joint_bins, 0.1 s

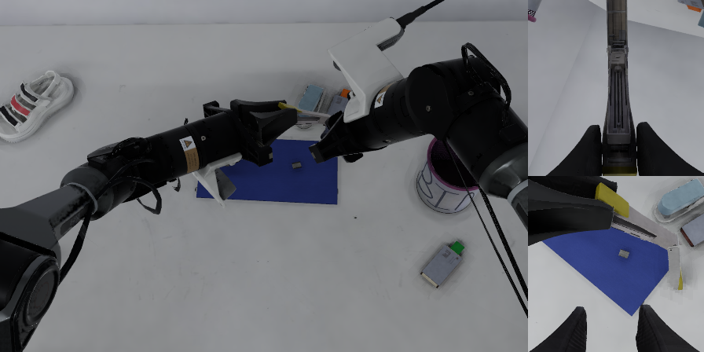R joints 23 102 -88 14 56 -17, 388 -85 184, 32 33 -89, 57 -82 -10, 26. L joints -20 121 -70 59 -50 113, 449 -18 131, 46 -86 -20, 74 50 -45, 18. Camera 1 8 868, 44 0 -90, -1 -100 0

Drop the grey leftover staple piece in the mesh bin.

130 128 128 126 128 124 73 128 128 128 128 129 127 11
